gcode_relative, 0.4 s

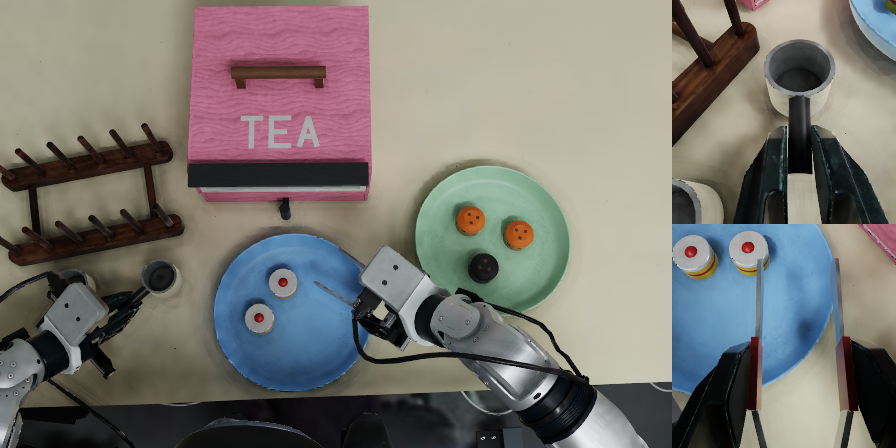R 251 -88 77, 37 55 -75, 82 -57 -2, 50. L 237 199 37, 57 -56 -60, -70 -71 0, 12. Camera 93 -53 930, 27 1 -96, 4 -100 0

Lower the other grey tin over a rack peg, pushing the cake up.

T1 G91 G1 X22.5 Y-97.4 Z2.1 A-2.0 B1.7 C-21.4 S47.0
T2 G91 G1 X-0.9 Y0.0 Z-3.8 A0.0 B0.0 C0.0 S0.0
